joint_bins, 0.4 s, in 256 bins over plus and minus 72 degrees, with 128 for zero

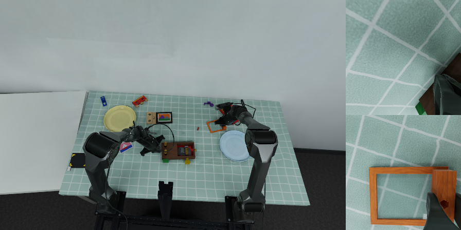R joints 3 121 -79 7 37 -24, 449 -253 20, 25 8 -97, 32 -95 0, 19. L joints -23 103 -45 -48 32 -19, 258 100 21, 3 -43 -90, 56 -74 37, 0. Camera -141 30 1025, 53 1 -85, 6 -100 3

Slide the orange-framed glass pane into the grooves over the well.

130 119 128 125 137 135 18 128 128 128 128 128 128 0
